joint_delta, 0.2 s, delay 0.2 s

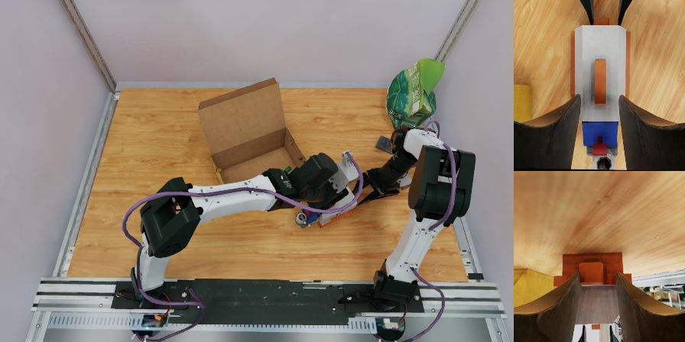R joints -12 114 75 -68 -20 52, 280 -275 37, -21 39 -90, -91 -41 4, 38. L joints -63 114 87 -15 1 2, 238 -168 113, 31 -68 -67, -91 -42 0, 38. Camera -162 10 956, 50 2 -87, 1 -100 -1

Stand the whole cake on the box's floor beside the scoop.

R509501480549497508499 L496548533519493491499
